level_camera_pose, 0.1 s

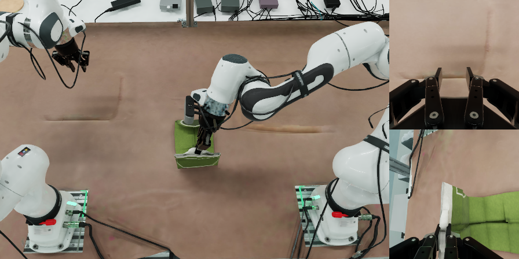R 22 923 387, -31 84 -45, -2 46 89, 12. L -456 914 734, 0 100 -1, 100 0 0, 42. Camera 1125, 1 89 45, 100 -1 0
R505731347469584455498546589012 L386729433500600499600500500042

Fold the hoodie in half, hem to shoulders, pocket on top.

R504726354468578446495555583000
